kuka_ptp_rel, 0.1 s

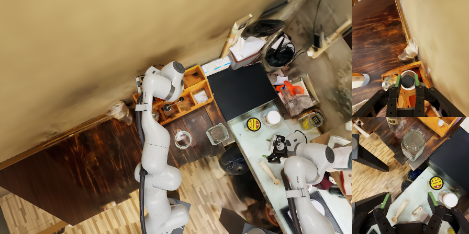R joints -5 -5 15 -113 31 111 -88, 527 -92 265, 0 47 -88, 100 0 0, 83. L joints 36 35 -35 -60 52 75 -108, 596 635 288, -31 50 -81, 85 52 -1, 29. Camera 282 342 1552, 20 6 -98, 31 -95 0

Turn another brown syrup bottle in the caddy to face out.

R: GRIP(83.1)
L: GRIP(5.2)
